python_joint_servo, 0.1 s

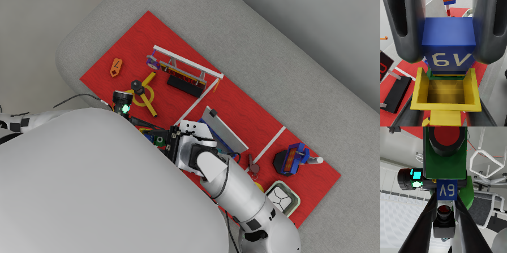R joints -68 -18 70 -19 -122 -36 -47, 157 90 218, -31 73 -61, -82 -53 -21, 19. L joints 17 47 -18 -43 -15 -18 13, 173 91 157, 56 -75 -35, -83 -52 -22, 28. Camera 168 -14 795, 11 11 -99, 69 -72 0
right.servo_j([-1.189, -0.322, 1.222, -0.334, -2.131, -0.635, -0.818])
right.gripper.move(0.019)
left.servo_j([0.292, 0.828, -0.316, -0.748, -0.254, -0.311, 0.222])
left.gripper.move(0.028)

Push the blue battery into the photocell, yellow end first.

right.servo_j([-1.223, -0.336, 1.260, -0.326, -2.142, -0.622, -0.776])
right.gripper.move(0.000)
left.gripper.move(0.000)
